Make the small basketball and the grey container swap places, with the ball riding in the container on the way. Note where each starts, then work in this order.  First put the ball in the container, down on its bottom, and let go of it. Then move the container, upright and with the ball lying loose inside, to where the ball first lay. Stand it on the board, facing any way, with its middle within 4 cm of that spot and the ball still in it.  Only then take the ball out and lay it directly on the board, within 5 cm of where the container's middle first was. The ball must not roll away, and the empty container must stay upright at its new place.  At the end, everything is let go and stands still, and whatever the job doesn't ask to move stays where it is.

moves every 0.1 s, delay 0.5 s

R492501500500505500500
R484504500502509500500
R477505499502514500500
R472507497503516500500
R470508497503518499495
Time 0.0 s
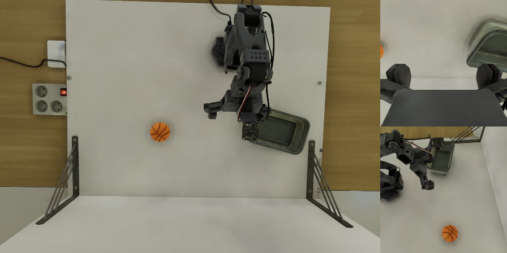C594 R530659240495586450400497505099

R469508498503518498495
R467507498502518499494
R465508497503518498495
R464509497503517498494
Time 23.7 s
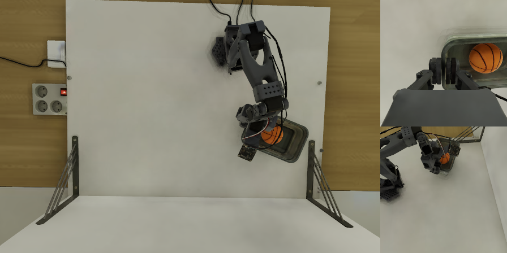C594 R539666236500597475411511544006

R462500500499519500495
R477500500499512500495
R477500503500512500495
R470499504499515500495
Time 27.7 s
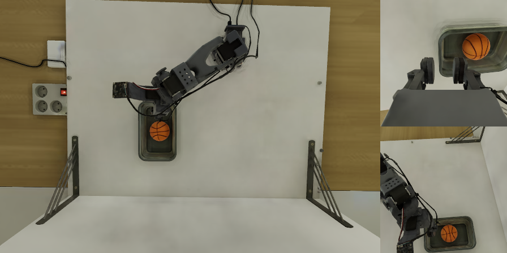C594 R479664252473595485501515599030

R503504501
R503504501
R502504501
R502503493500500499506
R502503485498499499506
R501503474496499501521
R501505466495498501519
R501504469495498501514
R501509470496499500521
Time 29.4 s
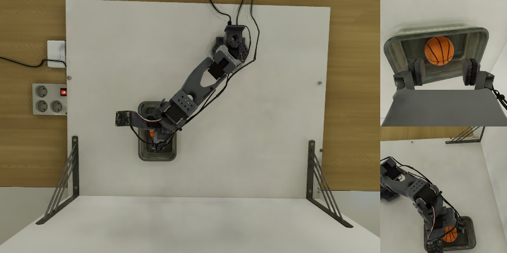C594 R478668232471592474501527596064

R504515500503499497500
R504513500503499497500
R504512500503499497500
R503512501503500497500
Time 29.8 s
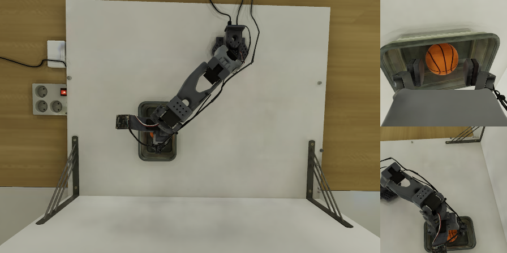C594 R478675231476595479502522597066

R503512501503499497500
R503510500503499497500
R503507499502499498478
R503505500502499498478
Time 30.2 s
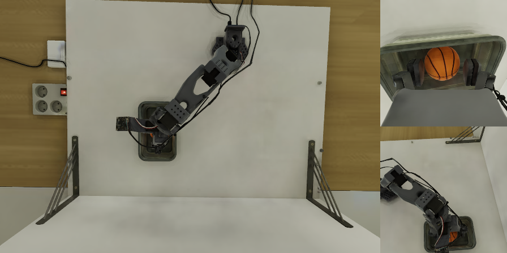C594 R478679231478596481502520598066

R504505501502499498482
R504505501502500498488
R504505501502500498488
R504505501502499498488
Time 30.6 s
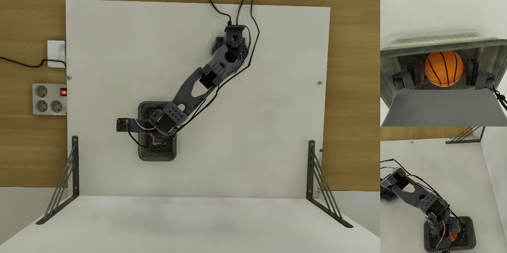C594 R478681231478596481503520598063

R504505501
R504505501
R504505501
R504505501
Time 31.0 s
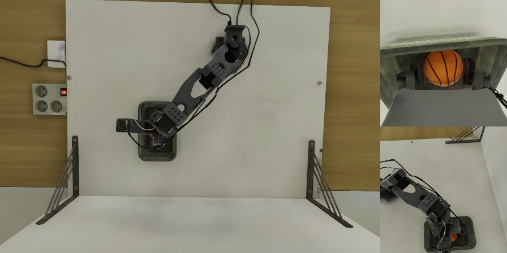C594 R478681231479596482503519598057

R504505501
R504505501
R504505501
R504505501
R504505502
R504505502
R504504501
R503503500
R503503500
R504504501
R504497501500500500490
R503489500498500502490
R502475500495500505490
R501462499492500508490
R511462499492497507490
R524470500495494505490
R534486500499490501490
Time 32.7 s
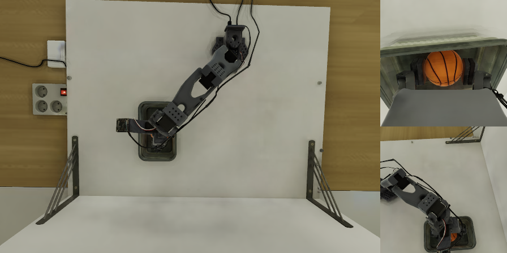C594 R479680231479596482503519598057

R537496500501489499490
R539502501503488498490
R523500500501492499490
R523500499501491500490
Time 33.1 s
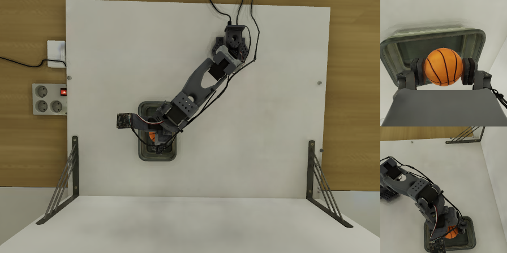C594 R482665230470591470496530595057

R531501500502488499490
R532501499502488499490
R532502500502487499490
R536503501502485499490
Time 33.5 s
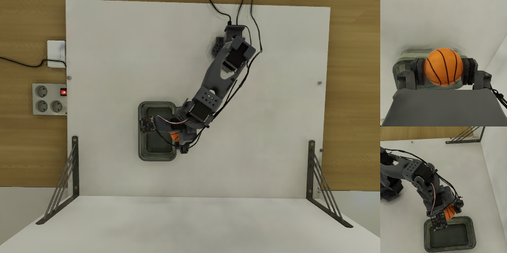C594 R496664231476592469483527595057

R528503501502488499490
R528503502502487499490
R534504503503484499490
R526504502503488499490
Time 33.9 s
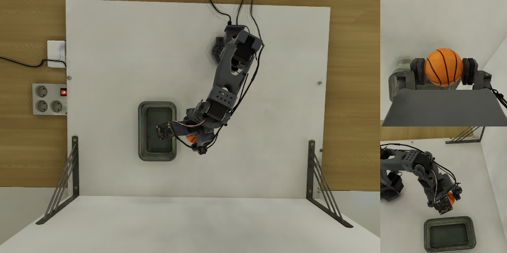C594 R507663230482593467468526591057

R525505502503488500490
R532505503503484500490
R523504503503488500490
R523504502503488500490
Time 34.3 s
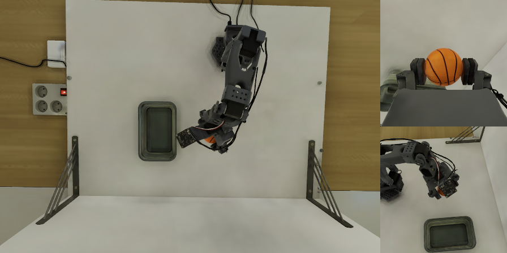C594 R520664230489593466451525583057

R531506503503484500490
R538507504504481500490
R538506503504481500490
R523505502503488500490
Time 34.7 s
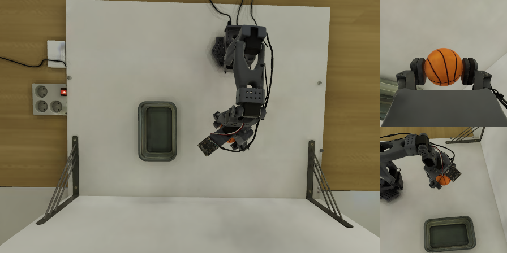C594 R530665230495594467436523574057

R523505502502489501490
R531506502503485501490
R525505502503488501490
R525506502503489501490
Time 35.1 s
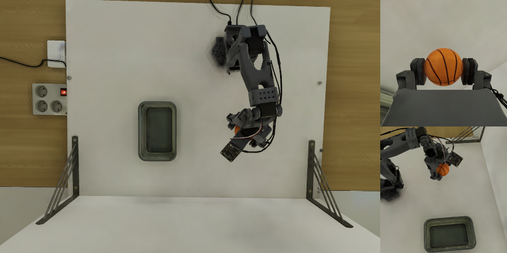C594 R543667231502595470421520558057

R531508502503486501490
R528508503503488501490
R521518504503491501490
R519527503502492501490
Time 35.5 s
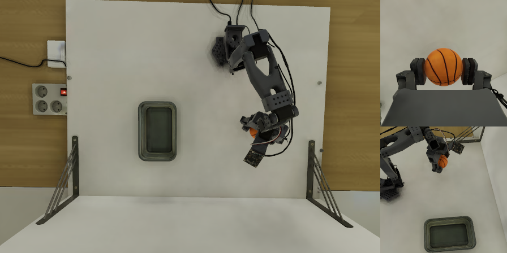C594 R553668231507596472413519545057

R513520502501494501490
R504517503502498501490
R502517501
R501516502
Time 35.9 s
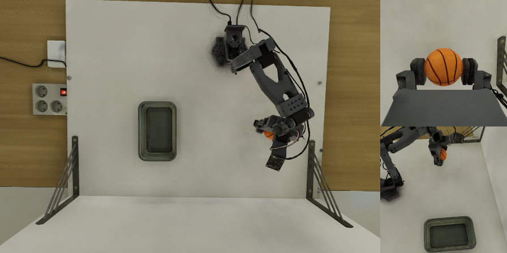C594 R563671231510596475407518531057

R500513503
R500507502501499501524
R500504502501499501524
R501502502501500500520
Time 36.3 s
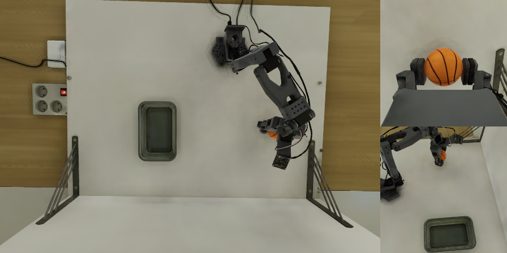C594 R567678231511596476405518527057

R500502502501500500511
R500496502501499501505
R500488502
R499473502499500500500
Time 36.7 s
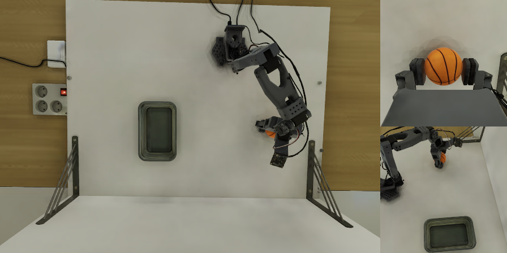C594 R567681231511597477405517527069

R499461502
R499455501492500495500
R498455503487500492500
R497467505490500493500
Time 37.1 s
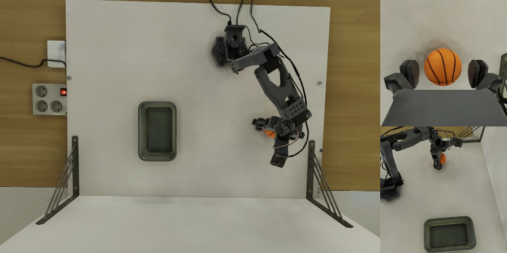C594 R567680232510597479405516527080

R497480504493500496500
R498492503
R499498502
R499502501
